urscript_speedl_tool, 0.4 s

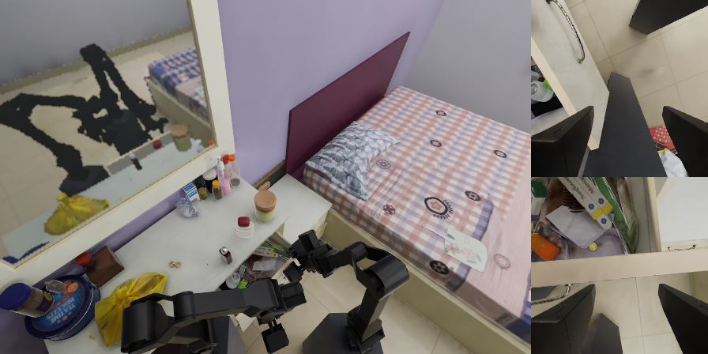R 130 948 364, -25 90 36, 76 -5 65, 54. L 1 849 152, 4 100 1, 37 0 -93, 59. Camera 885, 0 77 64, 100 0 0

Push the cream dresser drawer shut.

speedl(in_tool([0.047, -0.014, 0.025, 0.03, 0.12, -0.08]), a=5) # right
rq_move(90) # right
speedl(in_tool([0.000, 0.000, 0.000, 0.00, 0.00, 0.00]), a=5) # left
rq_move(75) # left
